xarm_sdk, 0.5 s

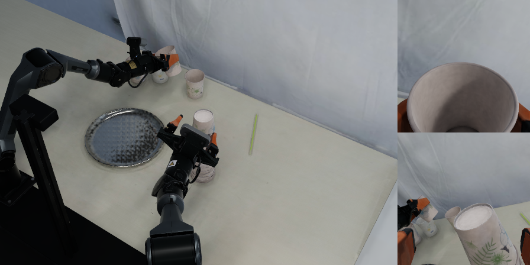R 276 -177 266, 95 28 -10, 22 -89 -40, 91. L 584 127 167, 94 -28 -20, -17 -89 42, 67. Camera -496 -666 1215, 59 36 -72, 53 -85 0
right.set_servo_cartesian([275.8, -177.0, 265.8, -103.6, -65.4, -60.9])
right.set_gripper_position(778)
left.set_servo_cartesian([584.0, 127.5, 166.6, 115.3, -62.1, 51.0])
left.set_gripper_position(570)

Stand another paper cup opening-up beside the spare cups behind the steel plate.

right.set_servo_cartesian([275.5, -181.2, 249.3, -131.3, -77.7, -31.8])
right.set_gripper_position(782)
left.set_servo_cartesian([588.1, 128.9, 154.6, 146.1, -72.5, 23.1])
left.set_gripper_position(521)
